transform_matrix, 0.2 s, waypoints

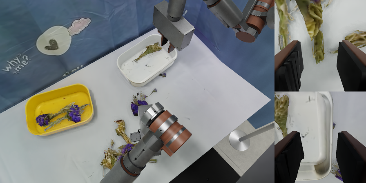R 464 -196 159, -1 1 -100, -100 6 1, 31. L 262 76 85, 0 0 -100, 84 -54 0, 30. Camera 176 190 809, 31 -26 -92, -64 -77 0
right matrix: -0.060 -0.998 -0.009 0.464 -0.998 0.060 0.009 -0.196 -0.008 0.010 -1.000 0.159; gripper: 0.031
left matrix: 0.540 0.842 -0.001 0.262 0.842 -0.540 -0.001 0.076 -0.001 0.000 -1.000 0.085; gripper: 0.030

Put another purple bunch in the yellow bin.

right matrix: -0.059 -0.998 -0.009 0.465 -0.998 0.059 0.004 -0.196 -0.003 0.009 -1.000 0.159
left matrix: 0.453 0.892 0.001 0.260 0.892 -0.453 -0.007 0.076 -0.005 0.004 -1.000 0.041
